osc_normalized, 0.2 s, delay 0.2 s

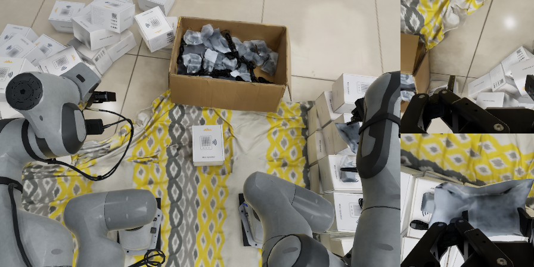R 192 -494 345, 1 13 -99, 98 17 3, 61. L 343 310 377, 43 2 -90, 0 100 2, 87. Camera -42 -7 1080, 33 -1 -94, -5 -100 -1

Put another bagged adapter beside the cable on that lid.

[-0.346, -0.037, -0.030, 0.062, 0.034, -0.135, 0.53, 0.000, 0.000, 0.000, 0.000, 0.000, 0.000, -1.00]
